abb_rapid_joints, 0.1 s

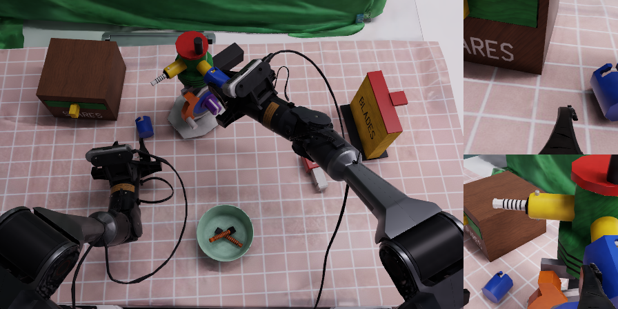R joints 26 103 -71 -67 -21 58, 440 15 212, 63 70 -33, 75 -67 0, 35. L joints -33 104 -25 -46 -55 7, 370 218 56, 91 11 -39, 14 -99 5, 47. Camera 10 -3 912, 37 -1 -93, 1 -100 1
T_ROB_R: MoveAbsJ [25.9,103.2,-70.6,-67.0,-20.9,58.2], vmax, fine, tool0;
T_ROB_R: g_MoveTo 34.8;
T_ROB_L: MoveAbsJ [-33.3,103.8,-25.4,-45.8,-55.1,6.9], vmax, fine, tool0;
T_ROB_L: g_MoveTo 47.3;

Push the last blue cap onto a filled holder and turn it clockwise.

T_ROB_R: g_MoveTo 0.0;
T_ROB_L: MoveAbsJ [-39.8,107.5,-28.7,-56.9,-59.2,9.9], vmax, fine, tool0;
T_ROB_L: g_MoveTo 59.6;
